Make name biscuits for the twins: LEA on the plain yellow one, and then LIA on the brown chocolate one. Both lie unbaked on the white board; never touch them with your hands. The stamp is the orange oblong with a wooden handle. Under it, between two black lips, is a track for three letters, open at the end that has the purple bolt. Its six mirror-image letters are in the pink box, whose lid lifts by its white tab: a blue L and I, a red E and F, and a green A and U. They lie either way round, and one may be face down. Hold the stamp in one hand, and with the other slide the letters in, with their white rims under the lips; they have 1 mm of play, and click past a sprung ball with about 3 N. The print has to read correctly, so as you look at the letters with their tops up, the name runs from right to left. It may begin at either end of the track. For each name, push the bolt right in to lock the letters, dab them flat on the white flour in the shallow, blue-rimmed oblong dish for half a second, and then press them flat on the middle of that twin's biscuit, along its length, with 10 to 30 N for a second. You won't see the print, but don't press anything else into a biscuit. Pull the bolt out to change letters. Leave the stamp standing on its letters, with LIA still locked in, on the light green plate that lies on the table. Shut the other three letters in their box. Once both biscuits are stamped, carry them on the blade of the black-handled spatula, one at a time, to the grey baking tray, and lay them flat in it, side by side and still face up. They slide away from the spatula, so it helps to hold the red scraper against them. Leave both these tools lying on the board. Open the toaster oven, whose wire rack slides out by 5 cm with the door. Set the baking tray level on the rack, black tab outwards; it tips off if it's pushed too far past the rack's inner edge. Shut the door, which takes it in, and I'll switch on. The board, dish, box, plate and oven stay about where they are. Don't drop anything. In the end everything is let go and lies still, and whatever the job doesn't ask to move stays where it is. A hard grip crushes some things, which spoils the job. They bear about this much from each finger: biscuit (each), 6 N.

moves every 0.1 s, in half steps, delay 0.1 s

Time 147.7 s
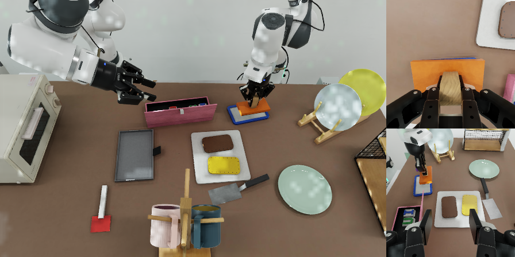C554 R476639382585552511511503401049e402583493 L565700426503600494402502480025e596585533

L474522380510512504490
L462526377510512504490
L454526375510512506490
L450526377510512506490
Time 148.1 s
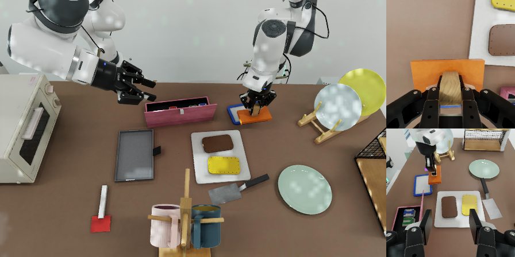C554 R476639382585552511511503401049e402583493 L562699411504600494401503485025e596583518

L442524381508510506490
L436524385508508506490
L434524391508506504490
L432524393508506504490
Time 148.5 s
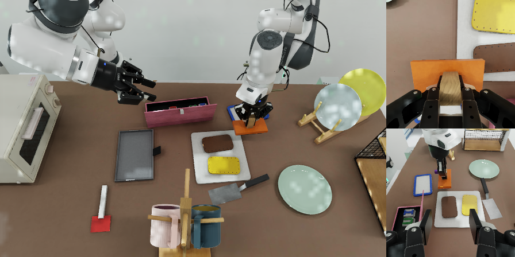C554 R476639382585552511511503401049e402583493 L556698398503600494400503491025e596584502

L428524395508504504490
L428524397508504506490
L424526397508504506490
L424528395508504506490
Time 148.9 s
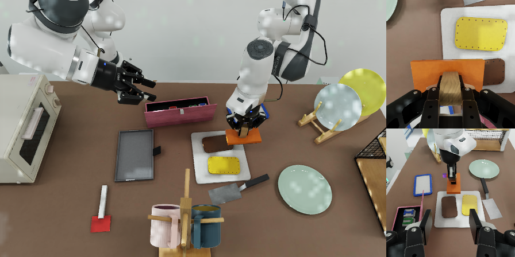C554 R476639382585552511511503401049e402583493 L549698387504600494400503494025e595587491

L426530399508504506490
L441532419510502506490
L449544429508502506490
L459552435508500504490
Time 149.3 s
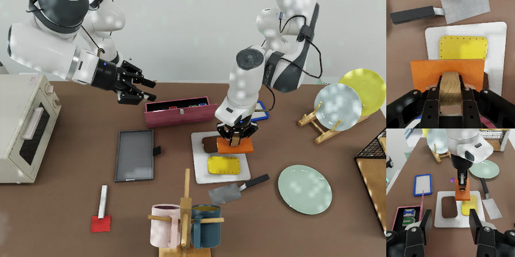C554 R476639382585552511511503401049e402583493 L540697377503600495400503497025e594591480

L463554441506500504490
L467552445508500504490
L475554456506498504490
L483554464506498504490
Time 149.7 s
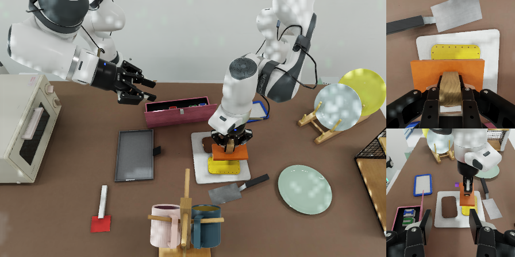C554 R476639382585552511511503401049e402583493 L536700372503600495400503499025e593595473

L488554470506498504490
L492554474506498504490
L492552474504496506490
L490552472504496506490
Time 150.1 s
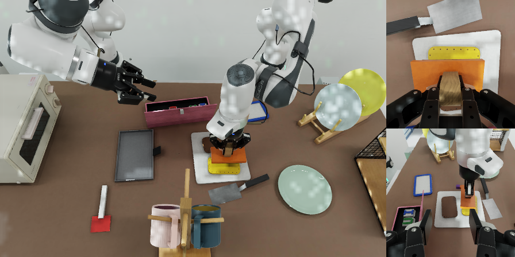C554 R476639382585552511511503401049e402583493 L536703372504600497400504499025e592597470

L490550472502496506490
L488546472502498506490
L488542472502498506490
L488538474502498506490
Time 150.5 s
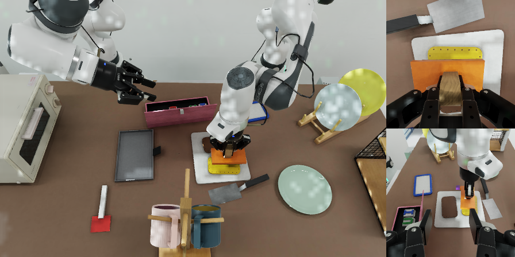C554 R476639382585552511511503401049e402583493 L536705372504600497400504499025e592597470

L488536472502498506490
L488536472502498506490
L488536472502498506490
L490536476502498506490
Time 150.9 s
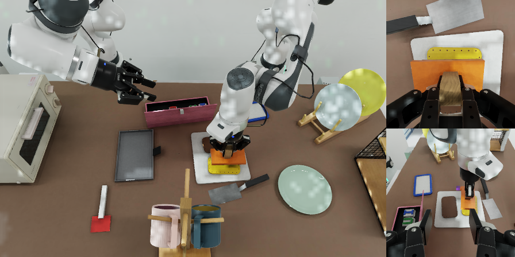C554 R476639382585552511511503401049e402583493 L535706371503600497400503499025e592598469

L492532484
L494524492
L498512498
hold
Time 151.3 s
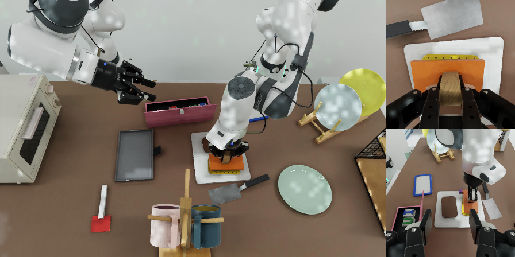C554 R476639382585552511511503401049e402583493 L534711368501600498400501498025e592601465

L502492504
L502492506
L504494508
L504494508
L504494508
L504494508
L506494508
L506494506
